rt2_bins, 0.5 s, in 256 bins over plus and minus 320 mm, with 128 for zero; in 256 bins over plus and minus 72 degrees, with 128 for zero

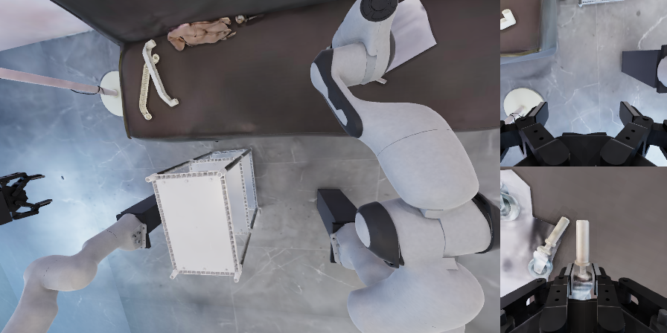R 741 -458 92, 0 0 -100, -38 92 1, 21. L 330 572 416, 1 0 -100, -100 3 -1, 85. Camera 513 -261 882, -22 17 -96, -5 -98 -17

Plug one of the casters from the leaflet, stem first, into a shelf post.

0 105 124 168 151 133 152 255 128 128 128 128 128 128 0
